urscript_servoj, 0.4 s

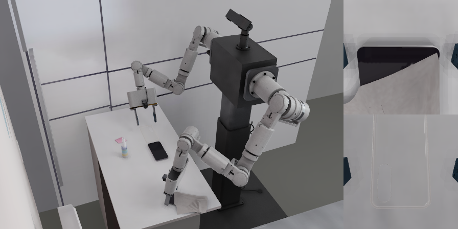R joints -66 97 120 -99 17 129 -103, 420 -237 64, 1 54 -84, 100 -1 1, 93. L joints -118 -84 128 -101 -23 108 -2, 466 293 21, 13 -12 -98, -68 -74 0, 94. Camera 872 1410 1275, -28 -78 -56, -94 34 0
servoj([-1.1547, 1.6918, 2.0864, -1.7288, 0.2977, 2.2551, -1.7982]) # right
rq_move(2) # right
servoj([-2.0533, -1.4698, 2.2291, -1.7546, -0.4091, 1.8841, -0.0296]) # left
rq_move(1) # left

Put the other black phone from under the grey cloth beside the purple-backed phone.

rq_move(0) # right
servoj([-2.0390, -1.4672, 2.2277, -1.7480, -0.4013, 1.8607, -0.0261]) # left
rq_move(18) # left
